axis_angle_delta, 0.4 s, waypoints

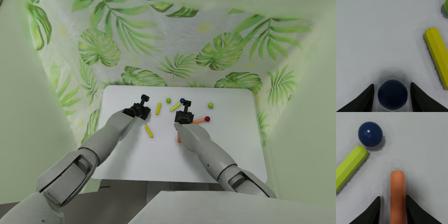R 548 -30 21, 60 -12 -79, -22 -98 -1, 31. L 586 213 19, 53 -30 -79, -50 -87 0, 45. Base. Head 0 66. Camera 159 63 984, 39 1 -92, 0 -100 -1

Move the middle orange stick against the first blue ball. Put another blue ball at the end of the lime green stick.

right position: 0.0 -0.3 0.0; rotation: -0.84 0.51 0.16 0.4; gripper: 1.1
left position: 0.0 0.0 0.0; rotation: 0.00 -0.13 -0.99 0.4; gripper: 2.6
